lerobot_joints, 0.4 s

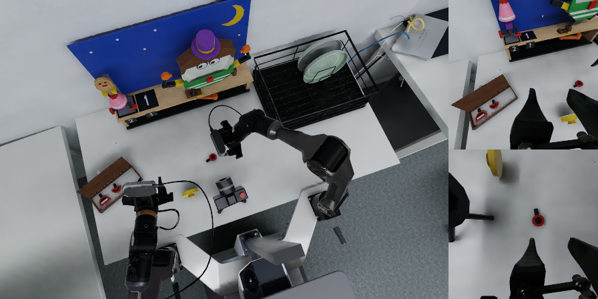R joints 32 108 -73 27 47 -81, 309 -15 83, 3 40 -91, 99 9 7, 54. L joints -22 39 -31 18 34 -15, 232 248 222, 79 -12 -60, -23 -97 -10, 53. Camera 23 72 1080, 26 -8 -96, -32 -95 0
{"right_j1.pos": 31.6, "right_j2.pos": 107.9, "right_j3.pos": -72.9, "right_j4.pos": 26.8, "right_j5.pos": 46.7, "right_j6.pos": -80.6, "right_grip.pos": 52, "left_j1.pos": -21.5, "left_j2.pos": 38.7, "left_j3.pos": -30.8, "left_j4.pos": 17.7, "left_j5.pos": 34.5, "left_j6.pos": -15.5, "left_grip.pos": 52}

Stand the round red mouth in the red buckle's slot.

{"right_j1.pos": 34.8, "right_j2.pos": 117.5, "right_j3.pos": -85.4, "right_j4.pos": 22.7, "right_j5.pos": 55.8, "right_j6.pos": -81.8, "right_grip.pos": 52, "left_j1.pos": -14.3, "left_j2.pos": 31.6, "left_j3.pos": -31.0, "left_j4.pos": 18.1, "left_j5.pos": 36.6, "left_j6.pos": -18.0, "left_grip.pos": 52}
